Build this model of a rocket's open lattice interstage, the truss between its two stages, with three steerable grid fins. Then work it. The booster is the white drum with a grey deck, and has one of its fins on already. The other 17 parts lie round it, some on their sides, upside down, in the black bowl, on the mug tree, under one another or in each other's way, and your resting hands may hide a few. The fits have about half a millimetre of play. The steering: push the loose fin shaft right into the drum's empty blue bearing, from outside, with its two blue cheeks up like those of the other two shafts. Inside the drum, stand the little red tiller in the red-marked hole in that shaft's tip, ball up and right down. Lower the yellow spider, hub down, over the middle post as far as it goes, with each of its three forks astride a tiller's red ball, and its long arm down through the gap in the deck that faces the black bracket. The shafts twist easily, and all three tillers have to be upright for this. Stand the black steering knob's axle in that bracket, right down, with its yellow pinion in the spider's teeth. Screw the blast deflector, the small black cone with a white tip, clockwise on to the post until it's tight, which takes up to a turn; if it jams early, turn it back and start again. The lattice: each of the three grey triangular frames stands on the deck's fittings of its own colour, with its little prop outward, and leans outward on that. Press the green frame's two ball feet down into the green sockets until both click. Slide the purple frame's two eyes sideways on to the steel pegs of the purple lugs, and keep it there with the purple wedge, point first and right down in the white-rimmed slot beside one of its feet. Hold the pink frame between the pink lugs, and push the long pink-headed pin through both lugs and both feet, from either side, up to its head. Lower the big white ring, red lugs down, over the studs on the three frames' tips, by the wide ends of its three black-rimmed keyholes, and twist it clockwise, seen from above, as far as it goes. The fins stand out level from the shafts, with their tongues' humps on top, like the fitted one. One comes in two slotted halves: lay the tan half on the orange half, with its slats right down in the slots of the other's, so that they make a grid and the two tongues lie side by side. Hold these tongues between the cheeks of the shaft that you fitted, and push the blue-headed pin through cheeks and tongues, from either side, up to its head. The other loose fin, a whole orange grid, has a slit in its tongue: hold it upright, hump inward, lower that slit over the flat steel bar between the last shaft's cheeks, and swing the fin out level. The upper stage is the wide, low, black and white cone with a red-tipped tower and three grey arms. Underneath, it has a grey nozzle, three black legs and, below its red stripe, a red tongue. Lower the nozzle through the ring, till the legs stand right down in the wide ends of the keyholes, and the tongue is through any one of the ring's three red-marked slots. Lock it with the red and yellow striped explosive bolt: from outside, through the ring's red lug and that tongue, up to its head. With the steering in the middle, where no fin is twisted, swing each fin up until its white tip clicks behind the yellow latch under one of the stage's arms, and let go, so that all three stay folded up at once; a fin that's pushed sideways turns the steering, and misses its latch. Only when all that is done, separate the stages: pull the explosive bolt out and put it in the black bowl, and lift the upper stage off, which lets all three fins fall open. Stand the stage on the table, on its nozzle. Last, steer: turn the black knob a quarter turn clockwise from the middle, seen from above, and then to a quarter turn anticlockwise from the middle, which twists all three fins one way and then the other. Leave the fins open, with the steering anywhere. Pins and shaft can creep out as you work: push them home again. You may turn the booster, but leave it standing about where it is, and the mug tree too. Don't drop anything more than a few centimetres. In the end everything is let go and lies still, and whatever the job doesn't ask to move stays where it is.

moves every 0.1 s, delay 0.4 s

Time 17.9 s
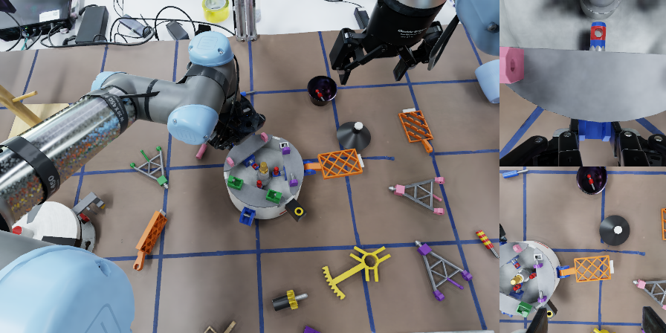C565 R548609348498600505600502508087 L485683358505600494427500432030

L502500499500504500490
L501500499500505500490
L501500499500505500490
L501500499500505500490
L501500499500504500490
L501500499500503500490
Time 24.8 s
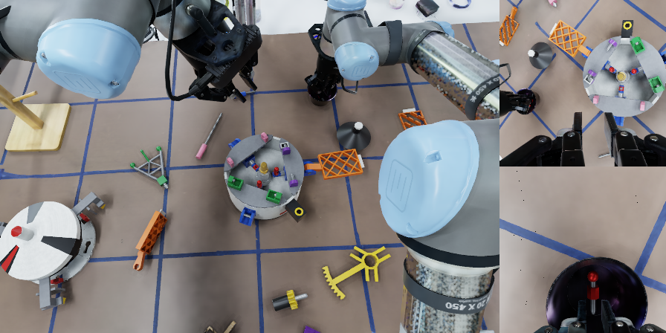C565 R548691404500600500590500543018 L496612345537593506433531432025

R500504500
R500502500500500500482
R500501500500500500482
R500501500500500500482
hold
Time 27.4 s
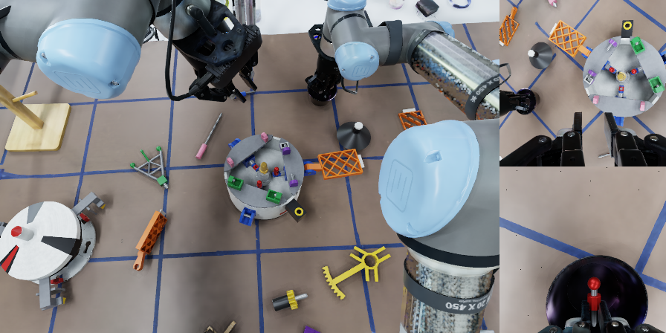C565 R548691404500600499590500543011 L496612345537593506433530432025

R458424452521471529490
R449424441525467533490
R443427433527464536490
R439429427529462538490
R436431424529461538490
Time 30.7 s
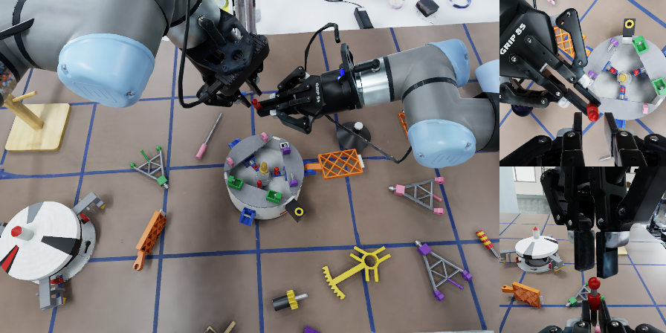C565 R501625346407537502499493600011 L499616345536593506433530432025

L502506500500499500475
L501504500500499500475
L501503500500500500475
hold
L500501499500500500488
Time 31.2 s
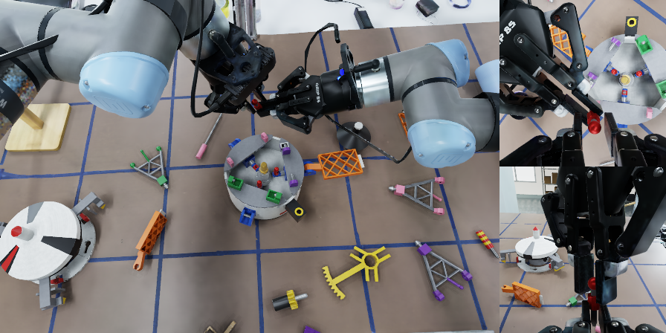C565 R501625346407537502499494600011 L501621346535593506433530432025

L500501499500500500488
L500501499500500500488
hold
hold
hold
hold
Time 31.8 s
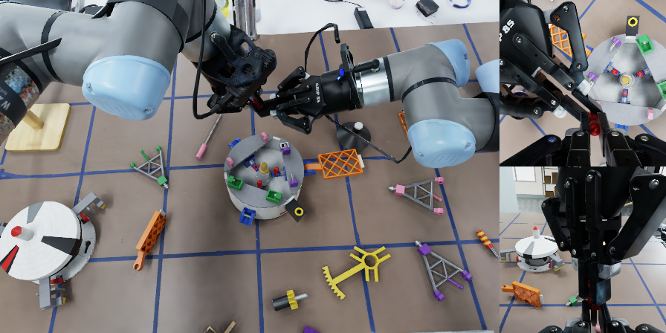C565 R501626346407537502499494600011 L501622346535593506433530432012

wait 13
R500498500500500500516
R500498500500500500516
R500499500500500500516
R500498500500500500516
R500500500500500499508
hold
hold
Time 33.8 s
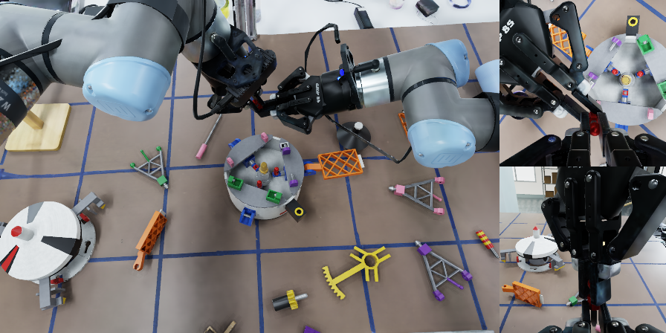C565 R501626346407537502499494600011 L501622346535593506433530432012

hold
hold
hold
hold
hold
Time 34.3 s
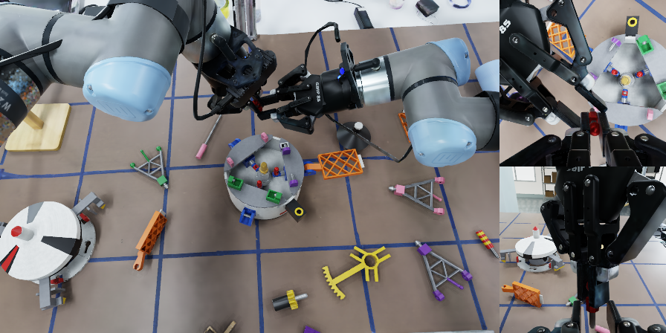C565 R501625346407537502499494600027 L501622346535593506433530432012

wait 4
R507497499
R514494499
R526490499
R537485499
R544483498499502500500 L498494500
R549483496497504500500 L496489500
R550488490492512499500 L492481499500500501490
R550493484487520498500 L489475498500500502490
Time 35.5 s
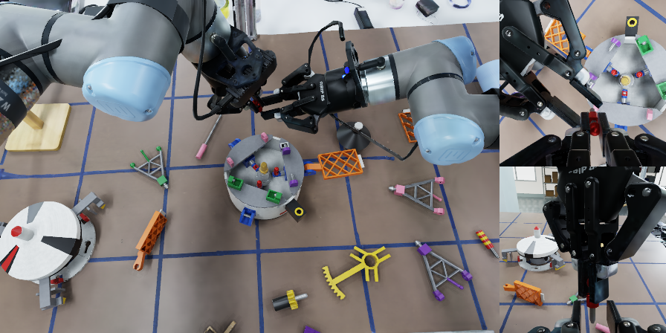C565 R503625346407538502499494600027 L501622345535593506433530432012

R547502476481529497500 L488481496499501505490
R544509471477536496500 L488489495499502509490
R539516465473541495500 L491513494498503514490
R536521462471545495500 L495534492498504518490
R533526458469548495500 L499559492497505521490
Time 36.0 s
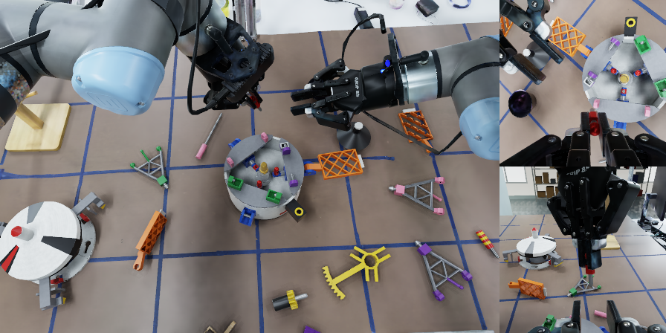C565 R518620344408539507508499600027 L499618345535594506433529432012

R532529455468551495500 L503576492497505523490
R531533451466554494500 L504582492497505521490
R531536449465557494500 L505582493498504519490
R530539446464558494500 L504574494498503515490
R529541444464559494500 L503566495499502511490
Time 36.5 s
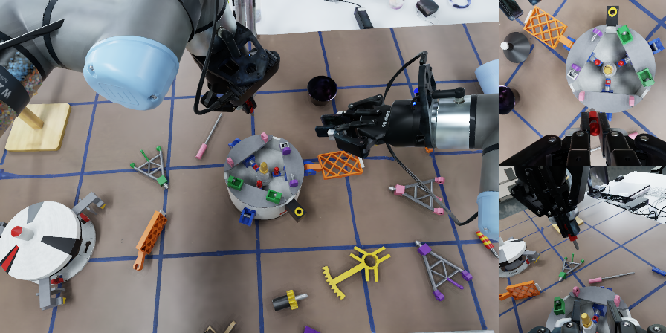C565 R530624334419550532548524584027 L497623344521598504427518434012

R529543443464559494496 L503557496499502508490
R528544441464559493500 L502551497499501505490
R527546440464559493500 L501545497499501503490
R527548439464559492490 L501542498
R526551439463559492500 L500540498
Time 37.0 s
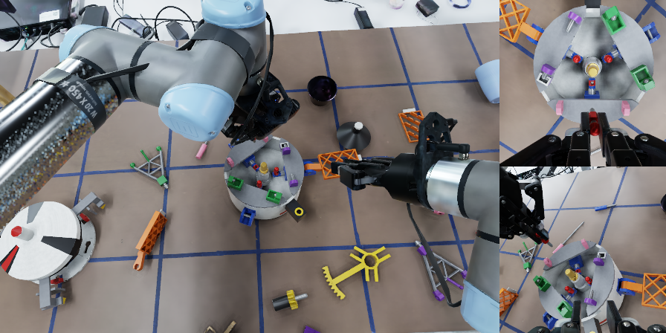C565 R539635319448571548586541531027 L498645342503600501423503436012

R526552439463558492500 L500539498
R524557441465556492500 L500538498
R523561442466554492505 L500538498
R519562450472544493506 L500535498
R516563458478535494506 L500533499
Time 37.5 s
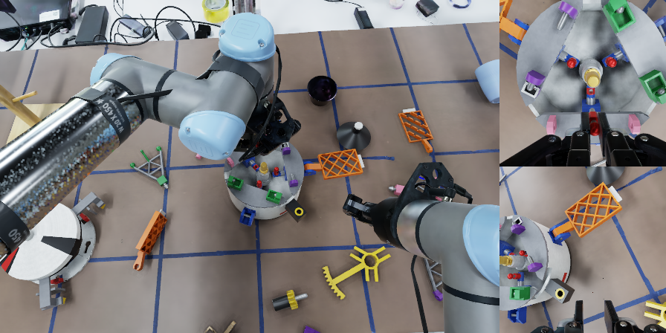C565 R547650301482591536586533461020 L499658342500600501422501437012

R512560470485523496506 L500525499
R508557480490514497500 L500517499
R505554489495508498500 L500511498
R504552494497504499500 L500507498
R503546497 L500505498
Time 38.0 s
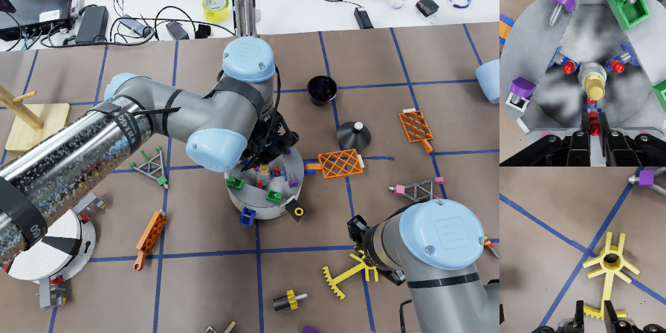C565 R553668285501600509555507417022 L499668342500600501422501437012

R502541498 L500504498
R502529498 L500503498
R502519498 L499502499
R501510499
R501505499
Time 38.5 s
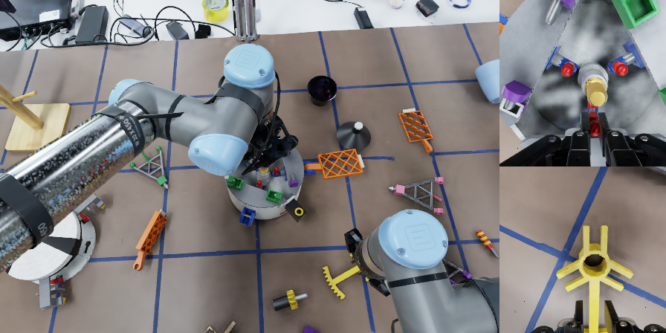C565 R555683282503600503547501412023 L499670342500600501422501437012

R501503499
R501502499
hold
hold
hold
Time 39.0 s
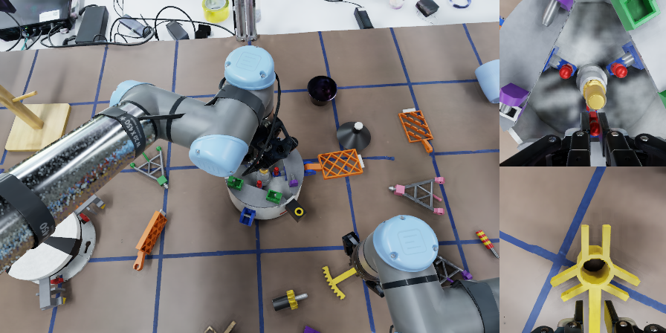C565 R555689282503600502547500412023 L499671341500600500422500437012

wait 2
L501502500
L501504500
L501505500
L500506500
L500507499
L500507499
L500506499
L501506500
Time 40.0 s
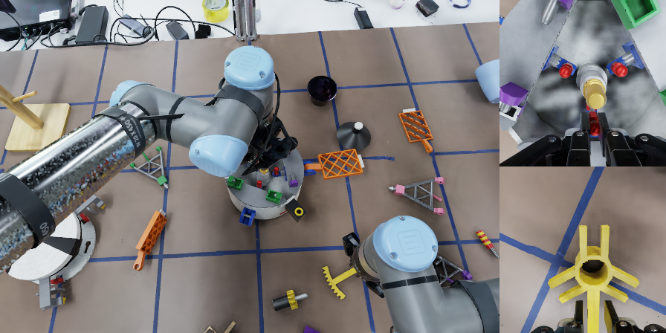C565 R555690281504600502547500412023 L499672341500600500422500437012

L501505500
L501504500
L500503500
L500502499
hold
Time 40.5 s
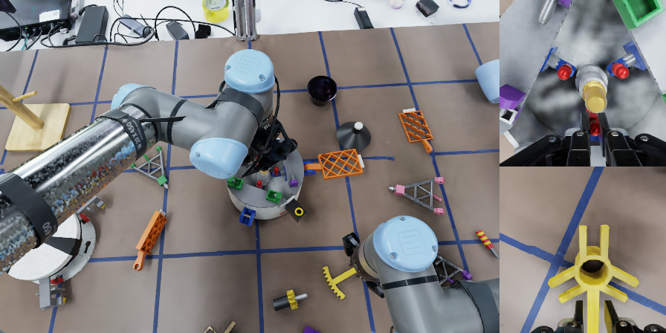C565 R555690281504600502547500412023 L499673341500600500422500437012

hold
hold
hold
hold
hold
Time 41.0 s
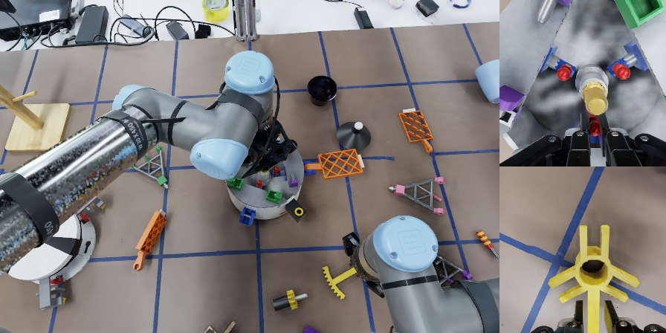C565 R555690281504600502547500412023 L499674341500600500422500437012

hold
L501501500
L501502500
L501505500
L500507500
L500509500
L500509500
L500508500
L500507500
L500505500
L500504500
L500502500
hold
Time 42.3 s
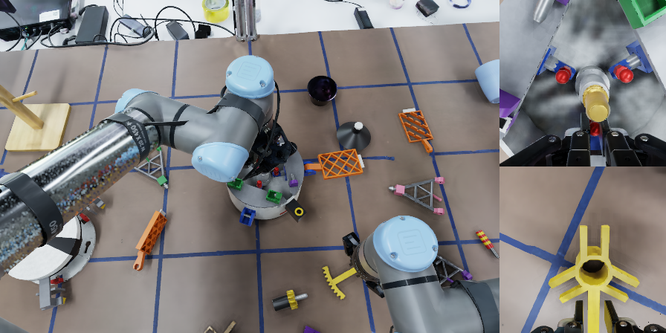C565 R555690281504600502547500412023 L499676341500600500422500437012

hold
hold
L500501500500500500514
L500501500500500500506
L500500500500500500506
L500500500500500500506
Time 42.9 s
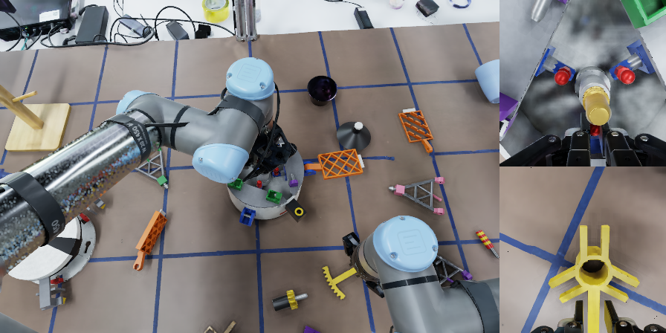C565 R555690281504600502547500412023 L499677341500600500422500437012

hold
hold
hold
hold
hold
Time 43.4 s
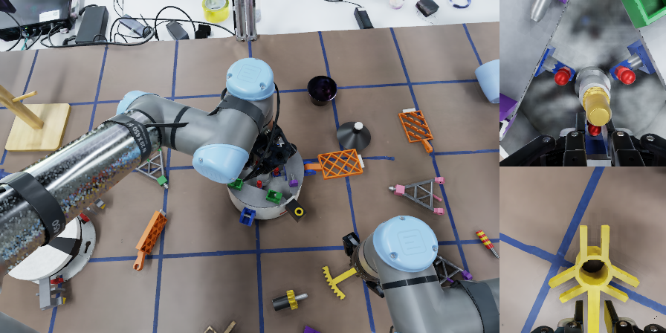C565 R555690281504600502547500412023 L499678341500600500422500437018

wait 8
L500493500
L500486500
L500473500
L500462501
L500455501
L500451501
L499451502
L498452504499500499500
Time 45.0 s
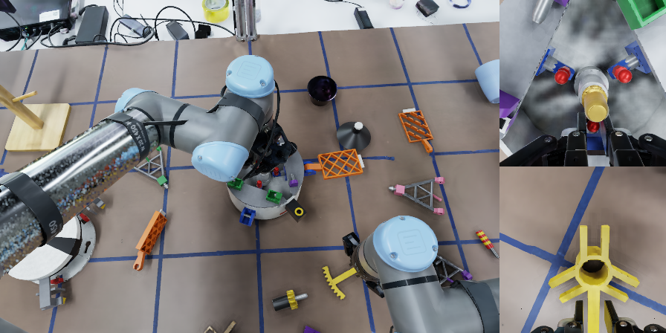C565 R555690281504600502547500412023 L499676341500600500422500437017

L491461512496500497513
L485469520493500494513
L474484534489500491525
L465497545486500489525
L463512548485500488515
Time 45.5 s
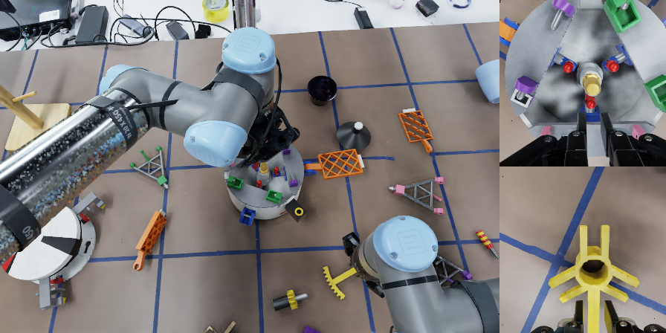C565 R555690281504600502547500412023 L499663341500600500422500437017

L463522547485500488512
L472531536489500491500
L480537525492500493500
L489541514495499496500
L495544506497499498500
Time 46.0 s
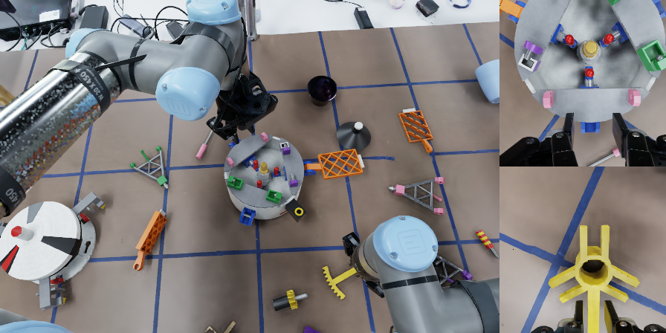C565 R555690281504600502547500412023 L491657351509599488422500437041

L499541501
L501538498
L501527498
L501518498
L501510499
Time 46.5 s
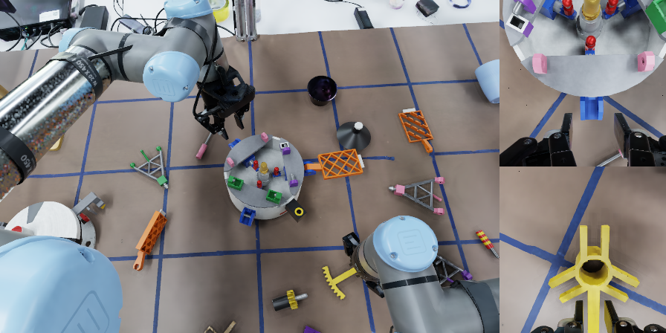C565 R555690281504600502547500412023 L485667358516597481422500437043

L501506499
L500503500
L500502500
hold
hold
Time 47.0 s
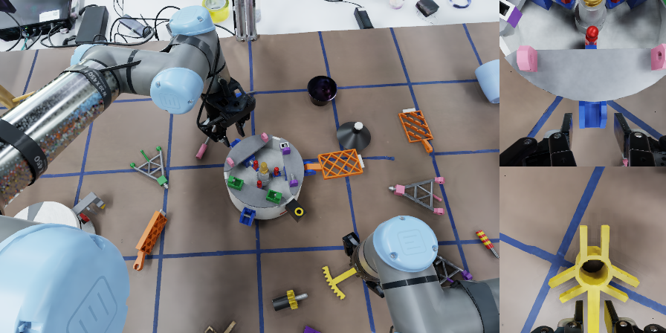C565 R555690281504600502547500412023 L485675358516597480422500437043

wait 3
L500504499
L501509498
L502514498
L502518497
L502518497
L502516498
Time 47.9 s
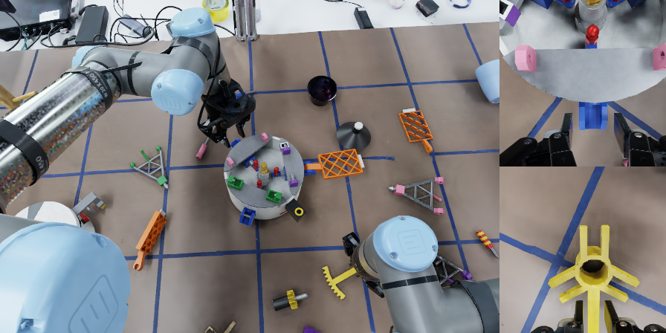C565 R555690281504600502547500412023 L485676358516597480423500437043

L502511498
L501507499
L501504499500501500460
L500502500500501500460
L500501500500501500460
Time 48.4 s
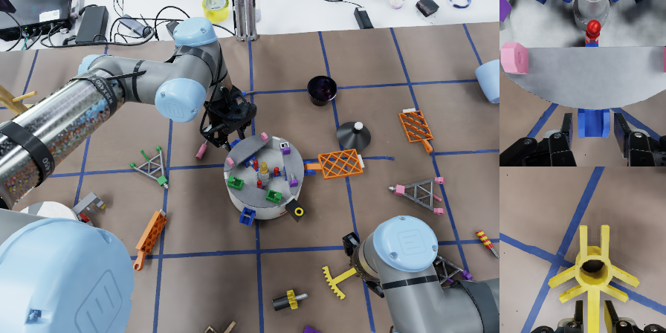C565 R555690281504600502547500412023 L486681357516597480423500437043

hold
L500500500500500500470
L500500500500500500471
L500500500500500500471
hold
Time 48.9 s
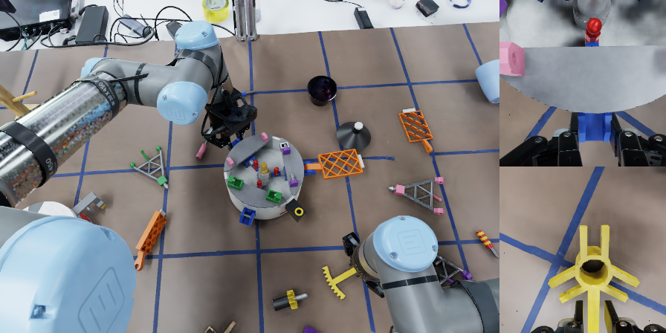C565 R555690281504600502547500412023 L486683357516597480422500437030

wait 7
L500500500500500500514
L500500500500500500508
L500500500500500500508
L500500500500500500508
L500500500500500500506
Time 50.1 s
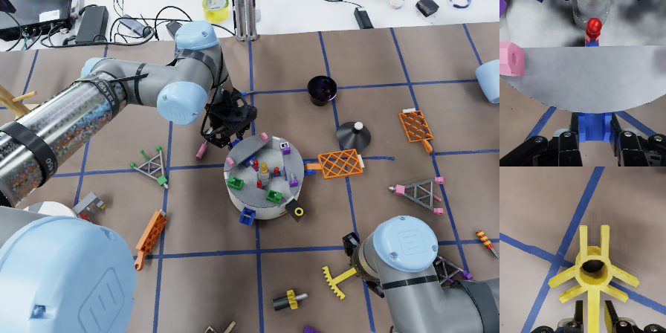C565 R555690281504600502547500412023 L486683357516597480422500437030

hold
hold
hold
hold
hold
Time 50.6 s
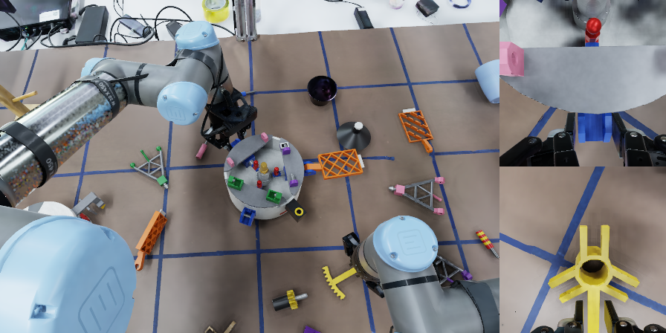C565 R555690281504600502547500412023 L486683357516597480422500437037

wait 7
R499505500 L499493501
R498510499 L498486503
R498513499 L496474505
R498515499 L494464508
R499511499 L492456509500499499500
R500508499 L492451510500498499500
R500504500500500500477 L490449506500492497500
R500502500500500500477 L490448502499487496500
R500501500500500500477 L489453491498475493500
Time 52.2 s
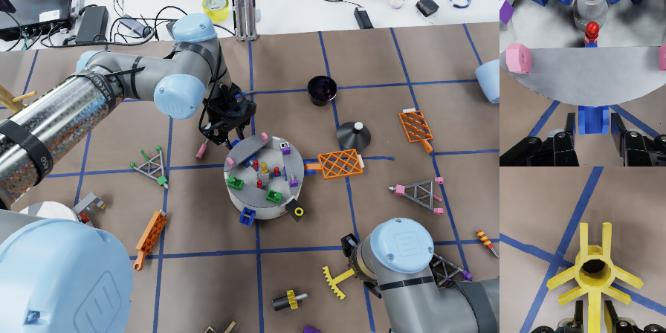C565 R555692281504600502547500412023 L486679357516597479422499437037

L488457482497466490500
R500500500500500500488 L486467469495455486500
R500500500500500500488 L486475459495447484500
R500500500500501500488 L486484452494442482500
L486491446494439481500
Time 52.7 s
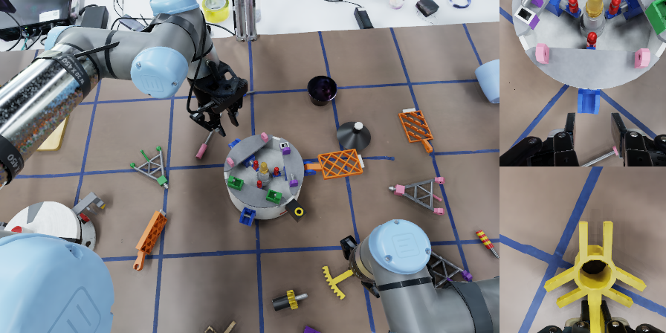C565 R555694281504600502547500412012 L483665359520596480427501432037

L486496446494440481500
L487499447494443481500
L490500455495454485500
L492500464496464488500
L495500475497477492500
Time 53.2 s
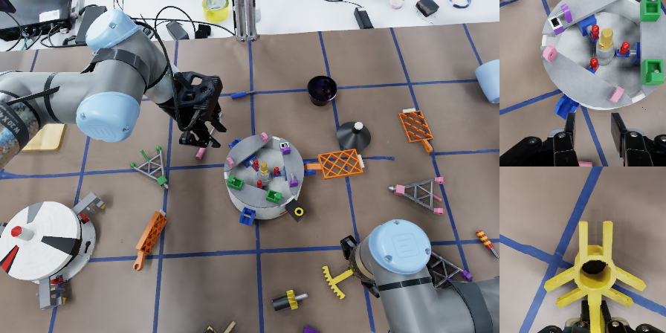C565 R555694281504600502547500412012 L479657348541591492471505404037

L497500485498486495500
L498500492499493497500
L499500496500497499500
hold
hold
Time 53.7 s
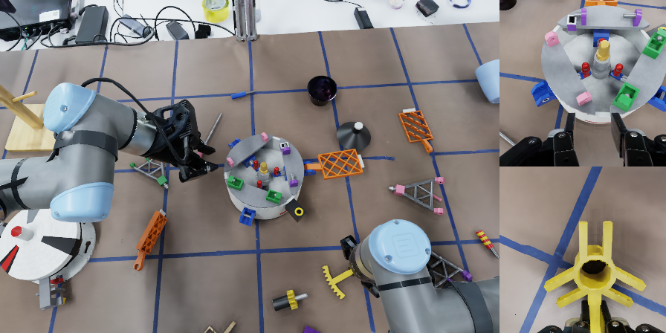C565 R555694281504600502546500411012 L476656334555583513523501403037

hold
hold
hold
hold
R500493499
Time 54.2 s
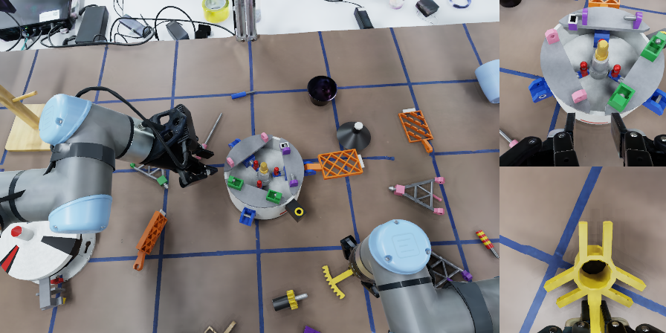C565 R555694281504600502546500411012 L475656333555582516527500404037

R500487499
R500475500
R500465501
R498456503500496500490
R495449505499493500490
R488443513498482501490
R480438520496472501490
R469436533495459501490
